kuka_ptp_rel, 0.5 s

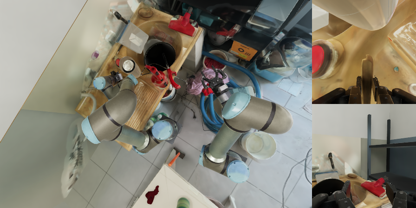R joints 95 -51 135 -264 -39 180, 443 151 427, 57 82 0, 82 -57 0, 65. L joints 153 -72 127 -163 -102 -75, 177 740 255, 32 17 -93, -64 -69 -35, 21. Camera 108 74 1407, 1 26 -97, 45 -86 -23

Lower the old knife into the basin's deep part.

R: GRIP(64.1)
L: PTP_REL {A1 0.98, A2 27.01, A3 -3.28, A4 -20.81, A5 5.80, A6 -5.43}
L: GRIP(0.0)
